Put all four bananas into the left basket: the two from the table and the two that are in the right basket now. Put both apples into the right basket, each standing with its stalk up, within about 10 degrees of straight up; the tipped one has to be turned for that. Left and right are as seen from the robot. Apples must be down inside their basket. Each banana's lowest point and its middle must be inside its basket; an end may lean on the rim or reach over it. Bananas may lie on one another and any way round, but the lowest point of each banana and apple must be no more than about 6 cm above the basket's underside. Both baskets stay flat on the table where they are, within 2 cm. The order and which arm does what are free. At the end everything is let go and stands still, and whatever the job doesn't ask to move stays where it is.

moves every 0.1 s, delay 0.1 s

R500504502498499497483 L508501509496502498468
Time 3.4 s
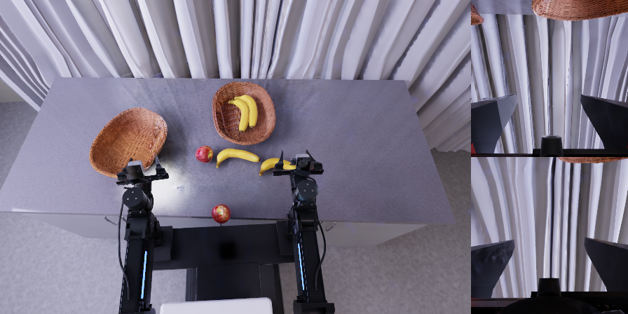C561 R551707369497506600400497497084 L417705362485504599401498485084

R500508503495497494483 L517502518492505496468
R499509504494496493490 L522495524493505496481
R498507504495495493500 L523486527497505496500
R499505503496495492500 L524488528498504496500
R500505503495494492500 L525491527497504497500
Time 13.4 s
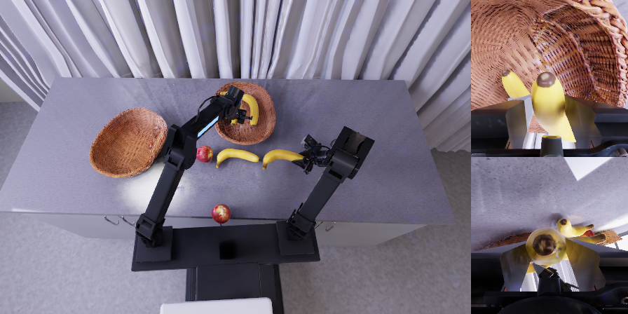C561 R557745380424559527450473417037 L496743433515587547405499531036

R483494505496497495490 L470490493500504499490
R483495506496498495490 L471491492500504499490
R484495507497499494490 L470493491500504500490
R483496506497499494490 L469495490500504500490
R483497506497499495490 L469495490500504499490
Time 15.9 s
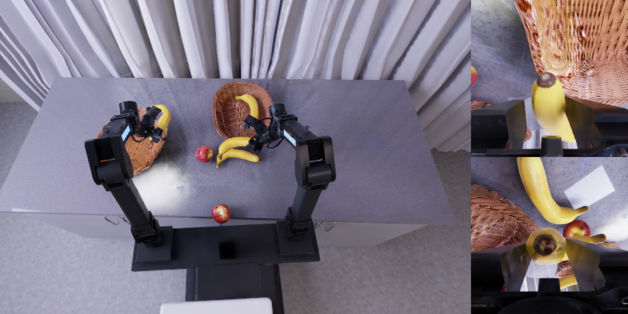C561 R509733391440578516451480415037 L414736406522588543413498549036

R481496515505503498490 L473508488499505497490
R481496515505503499490 L473511488499504497490
R481497515505503499490 L474510489499504497490
R481497516505503499490 L476514491500504497490
R480496516505503500490 L478518491500504496490
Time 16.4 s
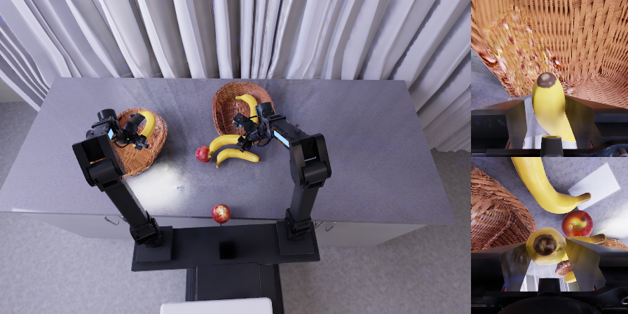C561 R500732394441579519450483415037 L398740400523588542414498551036

R480496515506503500490 L486525494501503496490
R482497514506503500490 L494526498501503496490
R488497513505503500490 L501520500501502496490
R490497514505503500490 L504517500501502496490
R489497513505503500490 L505516500501501496490
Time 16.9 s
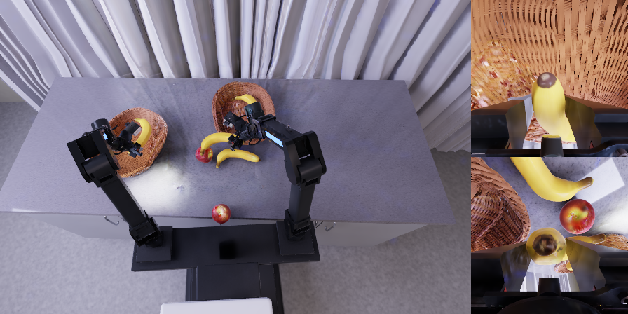C561 R491732396441578522449485416037 L390750398524588541416498554036

R488497512505503500490 L506517500500501496490
R491497512505503501490 L507513499500501496490
R492497512505503501490 L507509499500501496490
R492497512505503500490 L507508499500501496490
R491497511504502500490 L507508499500501496490
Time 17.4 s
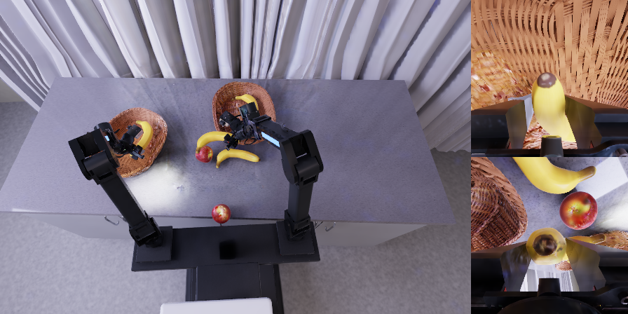C561 R487733397441577524447486416037 L390756398524587542416497554036

R492497511504502500490 L508508498499501496490
R492497511505502500490 L508508498499501496490
R493497511505502500490 L508507498499500496490
R495496510505502501490 L507505498500500496490
R498496510504502500490 L506503498500500496490
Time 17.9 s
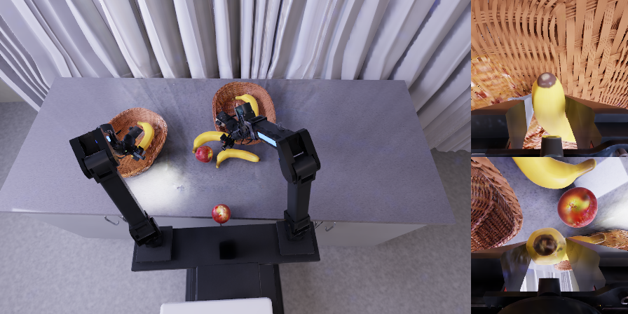C561 R484733398441577525447486416037 L391758399524587542416497554036

R499496509504502500490 L506502498499500496490
R499497508504502500490 L506502498499500496490
R499497508504502500490 L506502497499500496490
R500497508504502500490 L505501498499501496490
R500498506 L504501498
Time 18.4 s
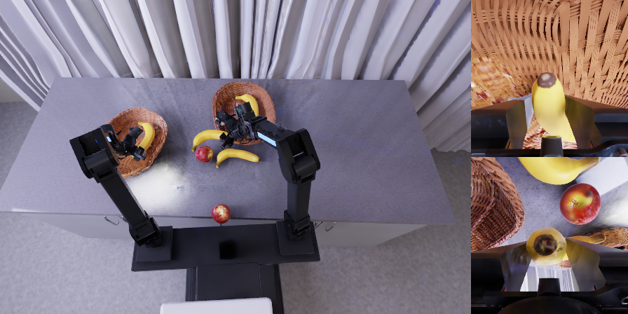C561 R483732399441576527446488416037 L392759398526587542416499554036

R500499503 L502500499
hold
hold
hold
hold
